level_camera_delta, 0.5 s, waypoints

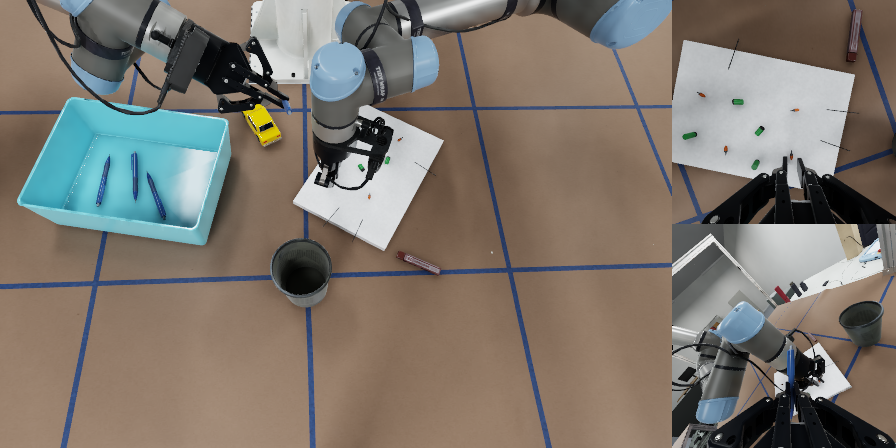R -66 574 483, 85 49 -16, -49 65 -58, 9. L 26 768 449, 0 100 0, -32 0 -95, 20. Camera 802, 4 91 41, 100 -5 0

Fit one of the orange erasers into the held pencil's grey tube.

R500500500500500500491 L501508501500500500499
